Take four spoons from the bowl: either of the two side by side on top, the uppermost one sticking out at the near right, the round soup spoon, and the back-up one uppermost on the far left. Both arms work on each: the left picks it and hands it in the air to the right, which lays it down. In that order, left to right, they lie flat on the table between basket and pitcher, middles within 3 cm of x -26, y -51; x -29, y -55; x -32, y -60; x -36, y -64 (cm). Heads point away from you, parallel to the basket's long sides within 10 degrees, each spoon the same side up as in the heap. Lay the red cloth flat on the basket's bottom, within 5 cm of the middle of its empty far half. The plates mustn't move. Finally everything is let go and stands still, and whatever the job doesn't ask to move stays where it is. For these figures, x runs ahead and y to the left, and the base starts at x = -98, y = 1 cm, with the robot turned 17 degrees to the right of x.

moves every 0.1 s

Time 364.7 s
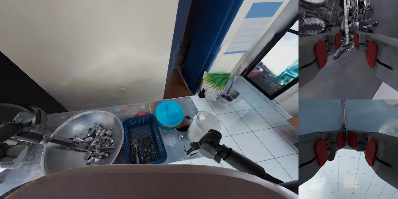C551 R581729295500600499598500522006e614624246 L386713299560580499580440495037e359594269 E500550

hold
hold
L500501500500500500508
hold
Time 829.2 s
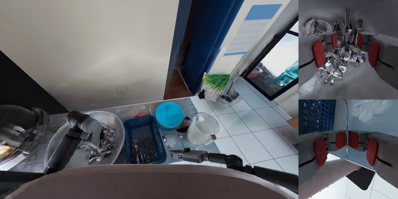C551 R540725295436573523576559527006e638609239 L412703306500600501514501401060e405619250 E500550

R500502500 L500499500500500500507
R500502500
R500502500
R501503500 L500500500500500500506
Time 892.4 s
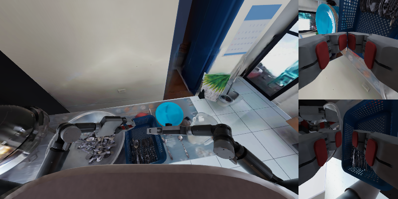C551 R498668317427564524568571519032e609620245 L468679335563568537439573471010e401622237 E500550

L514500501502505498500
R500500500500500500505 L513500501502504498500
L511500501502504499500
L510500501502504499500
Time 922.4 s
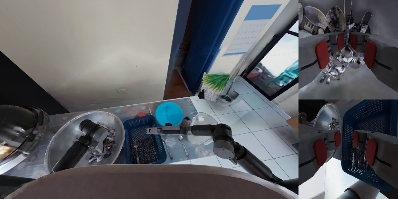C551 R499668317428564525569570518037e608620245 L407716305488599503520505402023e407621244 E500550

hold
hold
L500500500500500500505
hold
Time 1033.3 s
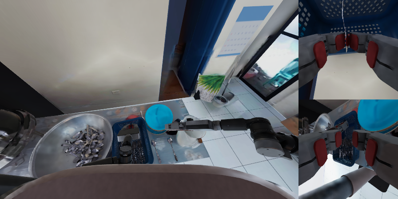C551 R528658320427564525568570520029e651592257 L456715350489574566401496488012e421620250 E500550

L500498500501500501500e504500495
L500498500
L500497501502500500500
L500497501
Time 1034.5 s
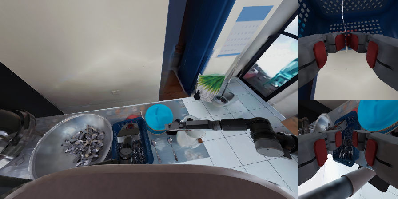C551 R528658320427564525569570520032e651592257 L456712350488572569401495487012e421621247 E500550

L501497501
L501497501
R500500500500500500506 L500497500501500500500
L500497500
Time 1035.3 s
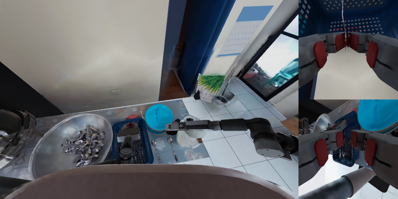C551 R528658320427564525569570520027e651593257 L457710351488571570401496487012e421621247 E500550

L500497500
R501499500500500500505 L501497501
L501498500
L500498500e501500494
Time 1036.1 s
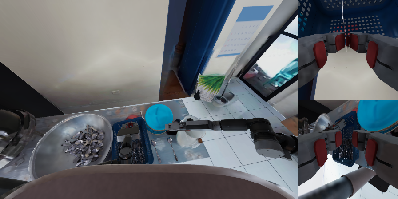C551 R528658320427564525569570520033e651593257 L457708351488571570401495487012e422621245 E500550

L500498500
L500497500
R500500500500500500506 L500497500
L500498500
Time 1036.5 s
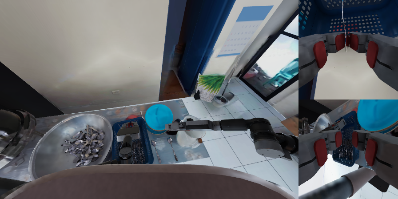C551 R528658320427564525569570520032e651593257 L457706351488571570401496487012e422621244 E500550

hold
hold
hold
hold
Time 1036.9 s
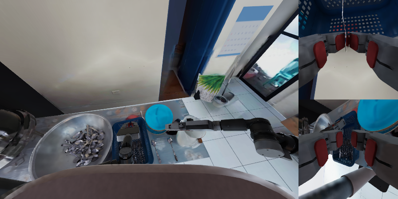C551 R528658320427564525569570520027e651593257 L457706351488571570401496487012e422621244 E500550

hold
R500499500500500500505
hold
hold
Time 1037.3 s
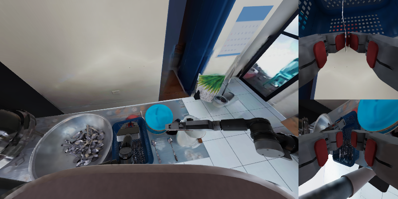C551 R528658320427564525569570520027e651593257 L457706351488571570401495487012e422621244 E500550

R500500500500500500505
hold
hold
R501500500500500500507
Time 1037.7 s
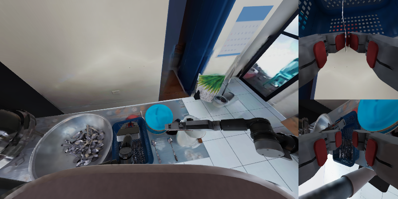C551 R528658320427564525569570520032e651593257 L457706351488571570401495487012e422621244 E500550

hold
hold
R500499500500500500506
hold
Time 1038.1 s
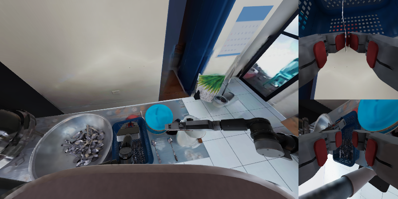C551 R528658320427564525568570520028e651593257 L457706351488571570401495487012e422621244 E500550

hold
hold
hold
hold
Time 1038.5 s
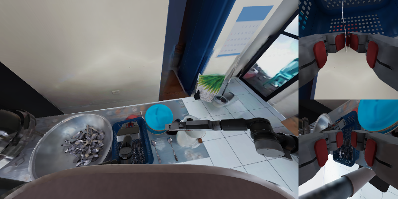C551 R528658320427564525568570520028e651593257 L457706351488571570401495487012e422621244 E500550

hold
hold
hold
hold
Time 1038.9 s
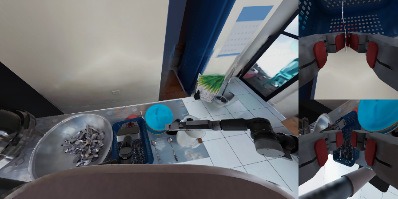C551 R528658320427564525568570520027e651593257 L457706351488571570401495487012e422621244 E500550

R500500500500500500505
hold
hold
R500500500500500500505
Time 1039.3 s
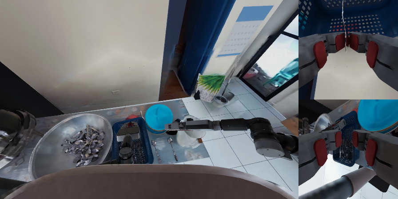C551 R528658320427564525568570520033e651592257 L457706351488571570401495487012e422621244 E500550

hold
hold
hold
R500500500500500500506
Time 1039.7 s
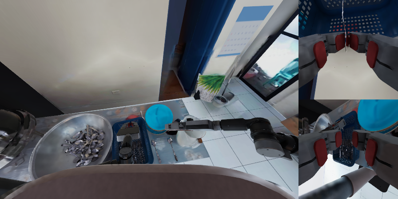C551 R528658320427564525569570520031e651592257 L457706351488571570401495487012e422621244 E500550

hold
hold
R500499500500500500506
hold
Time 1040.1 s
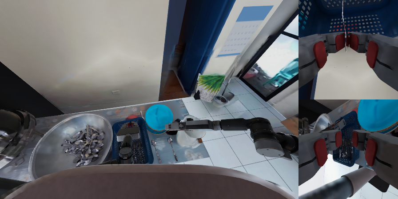C551 R528658320427564525569570520032e651592257 L457706351488571570401495487012e422621244 E500550

hold
hold
hold
hold
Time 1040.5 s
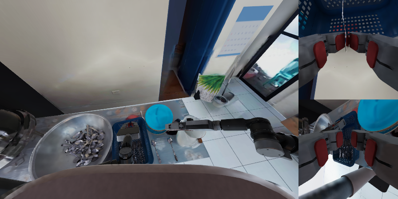C551 R528658320427564525569570520027e651592257 L457706351488571570401495487012e422621244 E500550

hold
hold
hold
hold
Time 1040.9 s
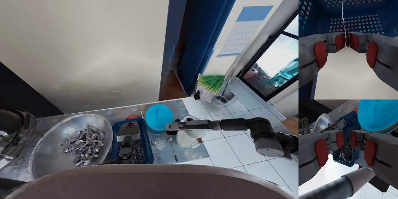C551 R528658320427564525569570520029e651592257 L457706351488571570401495487012e422621244 E500550

R500500500500500500506
hold
hold
R501500500500500500506
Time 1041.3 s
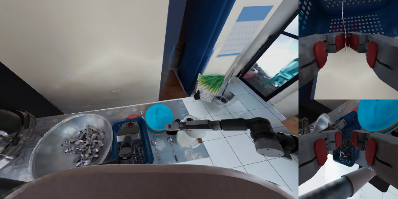C551 R528658320427564525568570520033e651592257 L457706351488571570401495487012e422621244 E500550

hold
hold
hold
hold
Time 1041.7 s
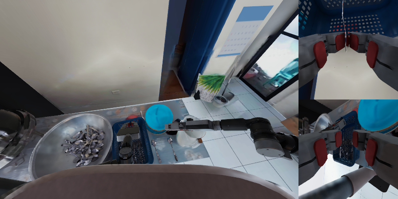C551 R528658320427564525568570520030e651592257 L457706351488571570401495487012e422621244 E500550

hold
hold
hold
hold
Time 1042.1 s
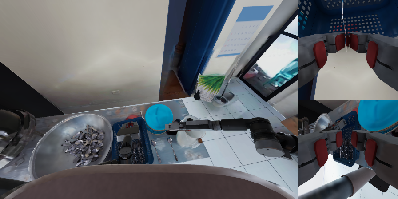C551 R528658320427564525568570520028e651592257 L457706351488571570401495487012e422621244 E500550

hold
R500500500500500500505
hold
hold
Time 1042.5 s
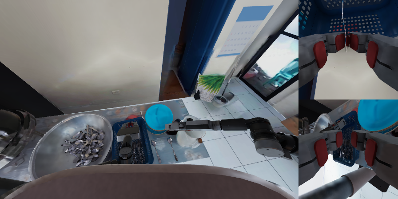C551 R528658320427564525568570520030e651592257 L457706351488571570401495487012e422621244 E500550

R500499500500500500505
hold
hold
R500500500500500500506
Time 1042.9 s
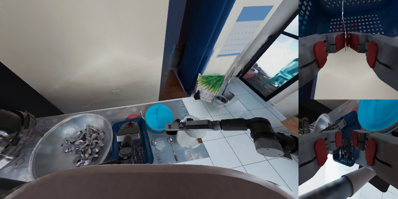C551 R528658320427564525568570520032e651592257 L457706351488571570401495487012e422621244 E500550

hold
hold
R500499500500500500505
hold
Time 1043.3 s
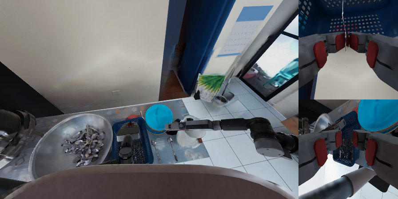C551 R528658320427564525568570520029e651592257 L457706351488571570401495487012e422621244 E500550

hold
hold
hold
hold
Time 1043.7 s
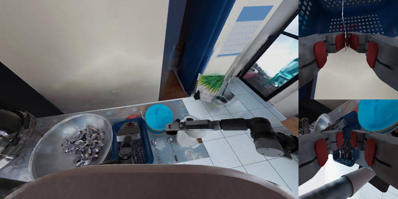C551 R528658320427564525568570520027e651592257 L457706351488571570401495487012e422621244 E500550

hold
R500500499500500500505
hold
hold
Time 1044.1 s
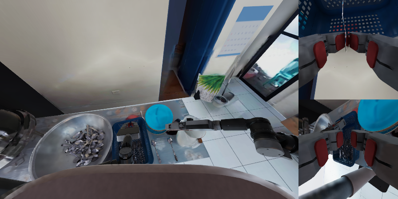C551 R528658320427564525568570520029e651592257 L457706351488571570401495487012e422621244 E500550

R500500500500500500506
hold
hold
R500499500500500500506
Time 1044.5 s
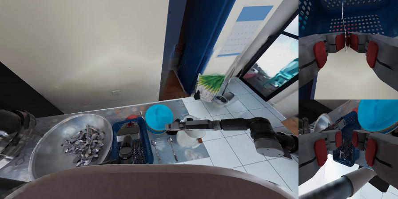C551 R528658320427564525568570520032e651592257 L457706351488571570401495487012e422621244 E500550

hold
hold
R500500500500500500505
hold
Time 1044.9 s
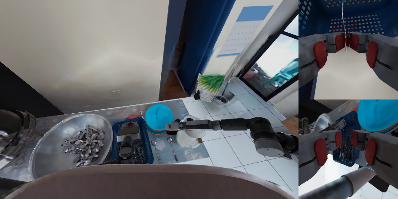C551 R528658320427564525568570520029e651592257 L457706351488571570401495487012e422621244 E500550

hold
hold
hold
hold
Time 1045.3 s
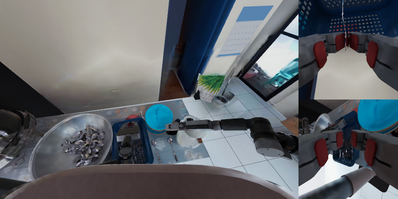C551 R528658320427564525568570520028e651592257 L457706351488571570401495487012e422621244 E500550

hold
hold
hold
hold
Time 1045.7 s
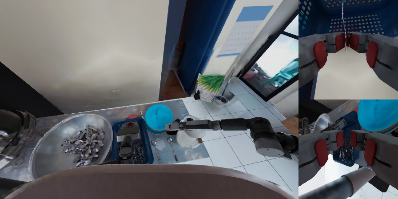C551 R528658320427564525568570520025e651592257 L457706351488571570401495487012e422621244 E500550

R501500500500500500506
hold
hold
R500500500500500500506
